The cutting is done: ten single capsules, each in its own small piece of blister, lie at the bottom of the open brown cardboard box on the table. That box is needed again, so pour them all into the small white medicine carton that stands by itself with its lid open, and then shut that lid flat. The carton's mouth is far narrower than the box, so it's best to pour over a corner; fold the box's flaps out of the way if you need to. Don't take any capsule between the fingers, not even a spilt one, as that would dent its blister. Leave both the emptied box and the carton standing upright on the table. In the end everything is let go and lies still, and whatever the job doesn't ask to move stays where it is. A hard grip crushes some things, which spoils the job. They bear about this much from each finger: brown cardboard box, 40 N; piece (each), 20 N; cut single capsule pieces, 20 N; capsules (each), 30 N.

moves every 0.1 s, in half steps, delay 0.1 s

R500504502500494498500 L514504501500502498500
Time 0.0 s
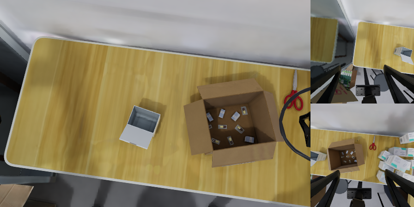C575 R587643278499590544600502500098 L410641278500588547600499502098

R500508504500488496500 L530508502502506498500
R500518508502476492489 L566518504502512496489
R499526512503464490489 L592522503506516494489
R499532516505450488483 L620524505511520491483
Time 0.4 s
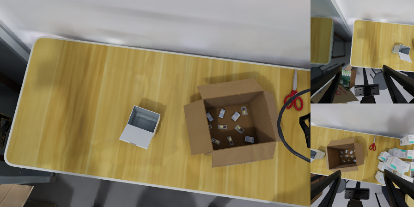C575 R587646279498591542600498508088 L420645278505589545600498493088

R497530522509440486488 L632526508513520489489
R493534524509432484484 L639526514515520487484
R491536526509430484489 L639526518515518487489
R490536527509428484484 L641526522517516485483
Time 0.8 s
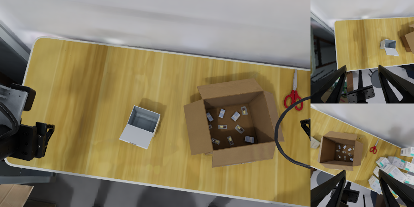C575 R588652281493590542593491535066 L444653276518588544596493475068

R492540528509428484489 L641524524517516485488
R492540528509426484484 L645526526517516485483
R491540526509426484489 L647530530515516485489
R491540526507426486484 L650532531515518483484
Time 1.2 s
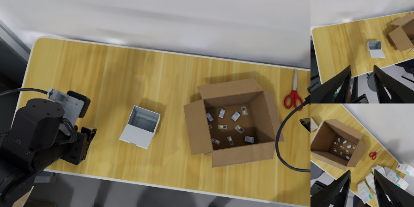C575 R588658284487590541575482564045 L468660276530585544591489460046

R491542524507428486489 L651530529515518483489
R491544520507428486484 L655528529515520481483
R491544518507428486489 L657526527515522481488
R489544517505428486484 L659526525515524481483
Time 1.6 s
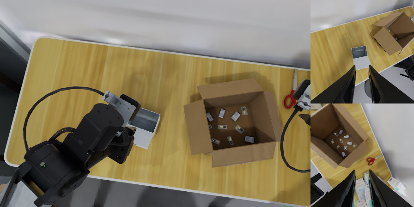C575 R588665288483591537548475584025 L492668278540582542584486447025

R491544518505428488489 L661522523515524481489
R489542513505432488488 L655508523515524479488
R489538511505436490493 L649494525515524475493
R488530505502450494500 L617482523513518477500
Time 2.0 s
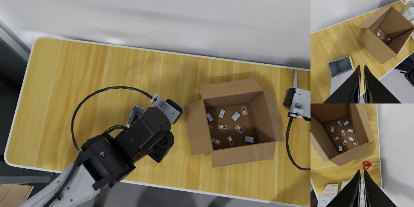C575 R588671291480592533516470594005 L513678279548579538576484437006

R486524503500462498500 L589480517511514481500
R486516499500474502500 L557476511511510487500
R488508495498484504500 L538474508509508488500
R486506493498490506500 L526474507507506490500
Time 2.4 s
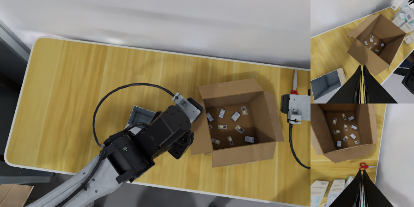C575 R589673292479593532501468595005 L522678280554576538572482433006

R486506493496494508500 L522476507506506492500
R486506493496496508500 L520478507506504494500
R486506493496498508500 L518480507506504494500
R488506493496498508500 L516484505504504494500
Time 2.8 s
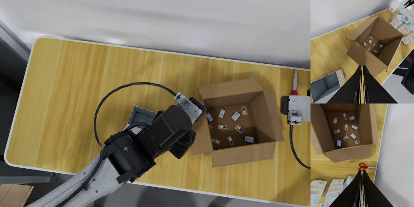C575 R588673292478592531500468595005 L523676281555574538571482432006

R490504493496498506500 L510492501
R494504494496500504500 L506498500
R496502494
R498502494
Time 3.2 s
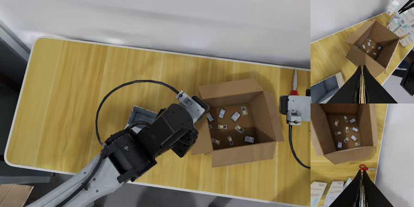C575 R587674292475592530500469595005 L525675281557573538570481431006

R500500496
hold
hold
hold
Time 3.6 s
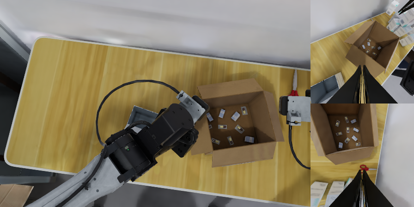C575 R587674292475592530500469595005 L525675281557573538570481431006

hold
R500518496 L500518496
R498536492 L500536492
R494564494 L504570492
R494574502508500498500 L504604492
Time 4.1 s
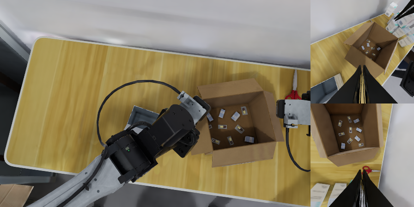C575 R586681288474593525500475597005 L526677281559571538569481430006

R483570511512500497500 L520608499
R473560518516500495500 L534596506
R474530527518500495500 L534562508
R484510529518502493500 L524536509502494496500
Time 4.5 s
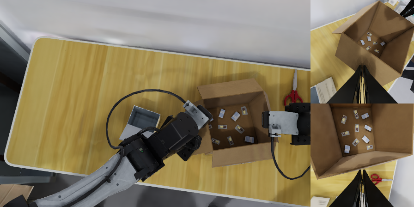C575 R581695286472593522499477597005 L530694280557574535568481429006

R504466530518504493500 L504490508502494496500
R513434525514504495500 L492454508502492498500
R517392521512502495500 L484410505502494498500
R521358517510502495500 L478370503502494498500
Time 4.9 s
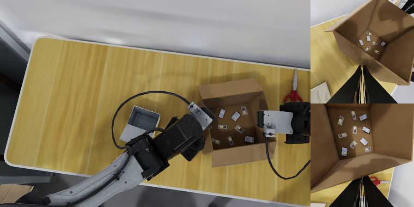C575 R581691289473593526499472596005 L532693280558574536568481429006

R502376496511504483500 L448380497510502503500
R484408471508506470500 L418412491516510507500
R459448446507510450511 L367472478525526517500
R445466443512516433511 L329520476533538526500
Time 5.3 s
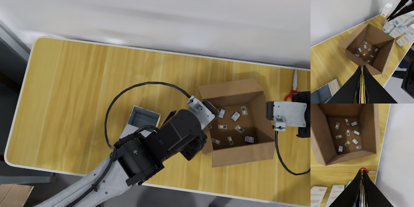C575 R578674289483593533495466594010 L526674279561569539564487424006

R449478441516522423515 L315534473540550530500
R465476452523530417509 L329514474549558525500
R478472463529538414513 L343500473553564519500
R482468465535540412509 L346502467555568517500
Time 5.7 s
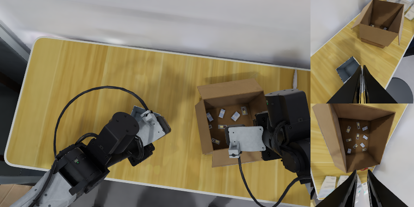C575 R561672277515591538480466592028 L494680277559571539546509412006

R486464463537540412513 L350524463553568519500
R484456467541538414509 L352542457549570521500
R497448482540530434506 L363568450545570523500
R508446492539524452500 L371584443541572522500
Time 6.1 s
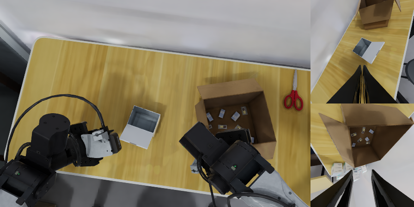C575 R552673270553574541474468591042 L467684276562567541522536409006

R524448501532518472500 L403582440533566518500
R520452507525510481500 L431568442527558512500
R511462511519502489500 L475542450518544505500
R505470510515498491500 L499526456508532498500
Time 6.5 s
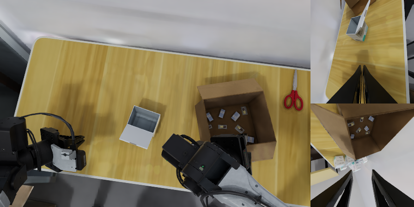C575 R555670269563565542479463590042 L451694273564567537497551414006

R503474512512498493500 L510514463500520496500
R501476512512496493500 L508514464492512494500
R501478512510496493500 L508514466488506493500
R502486508506498494500 L506514466486504493500
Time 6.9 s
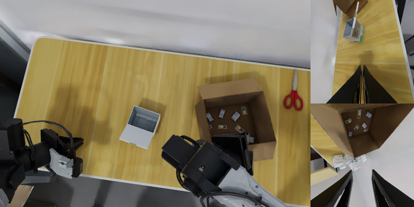C575 R555668270564562545477460589042 L451694272567565535489556418006

R502492504 L504514472488500495500
L501508482492500496500
L500502492
hold
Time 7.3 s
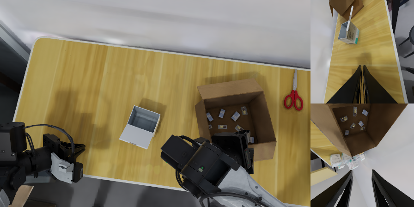C575 R555666270565560547477458587042 L452696268569566531489551415006

hold
hold
hold
hold
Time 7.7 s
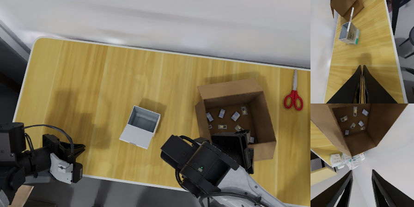C575 R555667270565560546477458588042 L452695268569565531490552415006

hold
R502510498492500500500
R502520498486500497500
R502540498472500496500
R504558498460500496500
R504568500452502497500
R502574500452502499500
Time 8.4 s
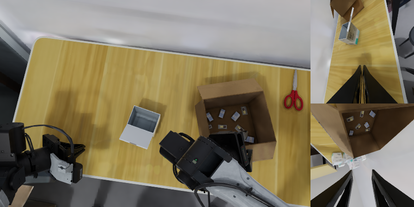C575 R556672270569562537475473593042 L452695268569565531490552415006

R494574500460500504500
R490572499468500506500
R490570499473500509494
R492572498475500509494
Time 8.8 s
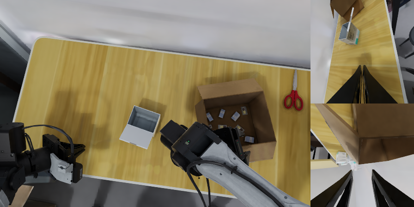C575 R556681270571566525474492596040 L452695268569565531490552415006

R494564498480502507495
R494556500486502507500
R494540502491502510500
R496530500493502510500
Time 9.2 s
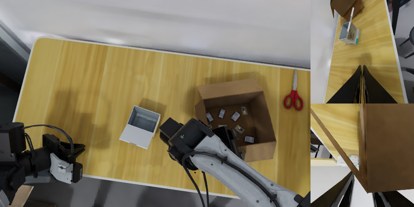C575 R556687269571567519474500597036 L452695269569565532490552415006

R498522500496502508500
R498520500498502508500
R498520500498502508500
R498520500498502508500
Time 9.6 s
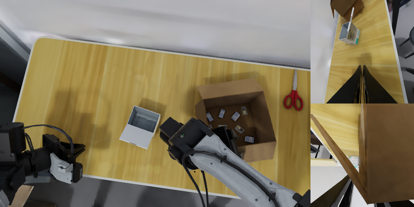C575 R556688269571568519475500597036 L452695269569565532490552415006

R498516500498502506500
R498510502
R498506502
R498504502
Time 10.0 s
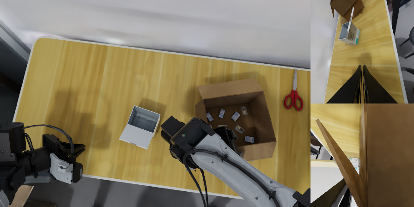C575 R556690269569570517475501597036 L452695269569565532490552415006

hold
hold
hold
hold
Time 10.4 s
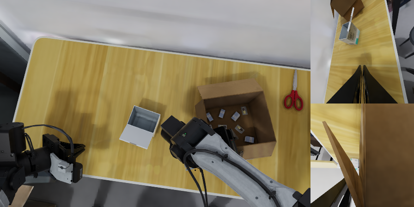C575 R556690269569570517475500597036 L452695269569565532490552415006

hold
R500498500500500500469
R500498500500500500469
R502498500500500500487
hold
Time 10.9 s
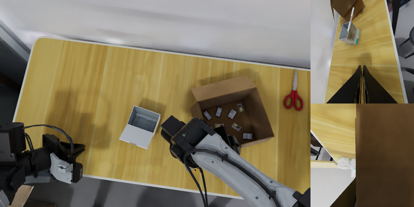C575 R556690269569571517475501597004 L452695269569565532490552415006

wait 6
R500492500
R500484500
R496468500502500504500
R494454502504498508500
R484436503507498520500
R476424505512496531500
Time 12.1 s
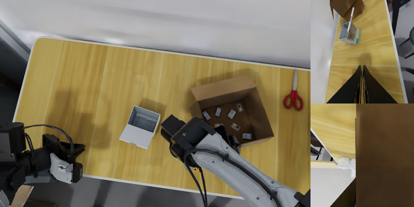C575 R555688270567573517475500597004 L452695269569565532490552415006

R462416506516496539500
R450418507515494545500
R435420510515494547500
R425422512515492549500
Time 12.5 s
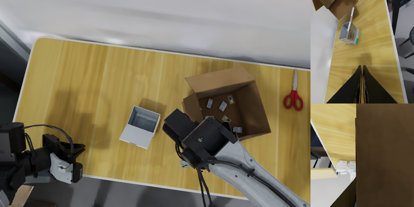C575 R548677272550583524476487596004 L452695269569565532490552415006

R413420513515492551500
R401416512517492553500
R389414512517492555500
R383414511517492557500
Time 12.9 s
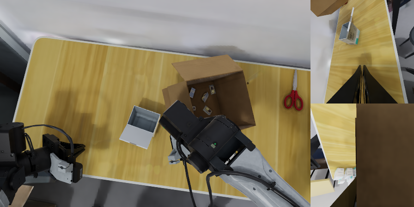C575 R536666275528591531478474594004 L452695269569565532490552415006

R377422513517494557500
R369432515517494557500
R361444516515494557500
R351446522517496561500
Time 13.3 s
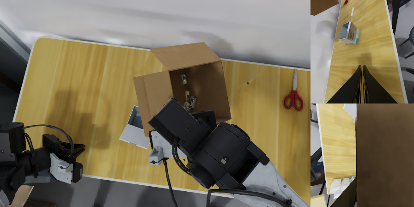C575 R520656276506593537481464592004 L452695269569565532490552415006

R344448523518496565500
R340448525520496569500
R336456525520494571500
R330462524520494573500
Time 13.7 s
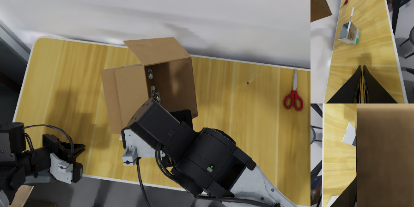C575 R503653277484590541488457589004 L452695269569565532490552415006

R338474523518494569500
R347482519516494567500
R369478519517494559500
R389470518517496553500
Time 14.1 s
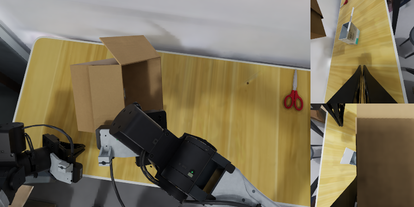C575 R487657278465583544496452588004 L452695269569565532490552415006

R413456517516496543500
R429450514514498537500
R443450511512498531500
R449456509510498527500
